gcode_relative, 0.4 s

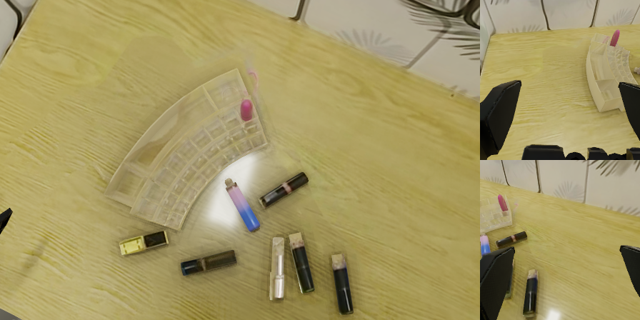R 242 -273 182, 87 41 -27, 41 -91 -6, 82. L 223 286 169, 90 -34 -26, -35 -94 2, 82. Camera 271 -33 746, 16 6 -99, 33 -94 -1

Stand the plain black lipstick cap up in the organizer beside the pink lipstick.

T2 G91 G1 X-20.4 Y-17.3 Z-6.8 A-4.7 B2.7 C-2.9 S81.8
